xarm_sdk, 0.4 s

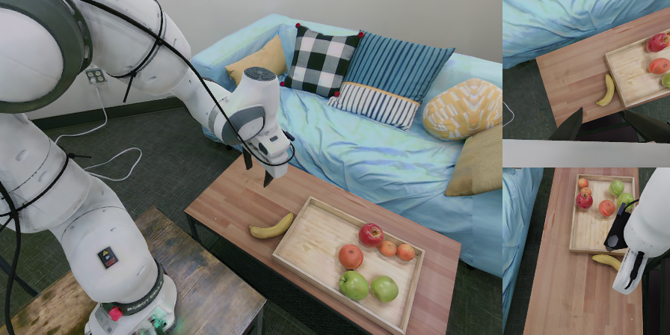R 420 -29 261, 4 3 -100, -27 -96 -4, 80. Camera -19 -361 875, 53 44 -73, 63 -78 -1
arm.set_servo_cartesian([420.0, -28.9, 261.0, -177.8, -1.9, -15.7])
arm.set_gripper_position(850)

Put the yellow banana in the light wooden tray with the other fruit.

arm.set_servo_cartesian([402.3, -87.3, 139.1, -179.7, -0.4, -35.1])
